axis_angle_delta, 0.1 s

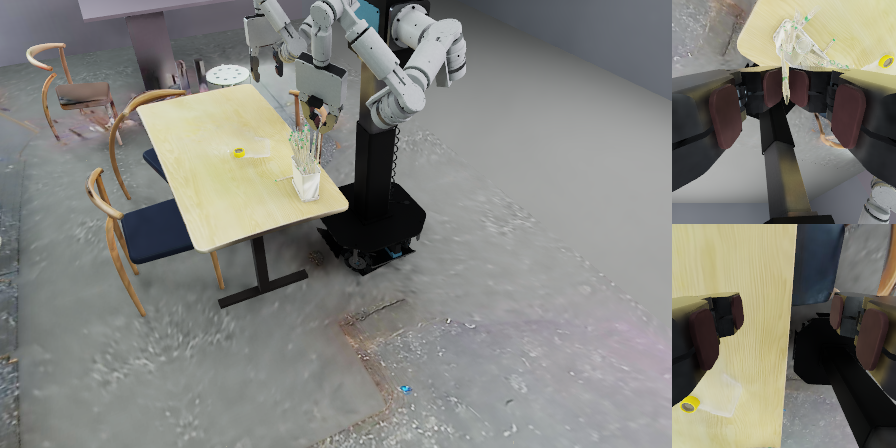R 353 -433 169, -1 0 -100, -100 -2 1, 101. L 442 356 337, -12 -31 -94, 56 -80 19, 17. Camera 1020 1642 1186, -33 -66 -67, -90 44 0

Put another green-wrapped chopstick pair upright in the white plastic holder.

right position: 0.0 0.0 0.0
left position: 0.0 -0.8 -0.8; rotation: -0.96 0.25 0.11 3.6; gripper: 1.7
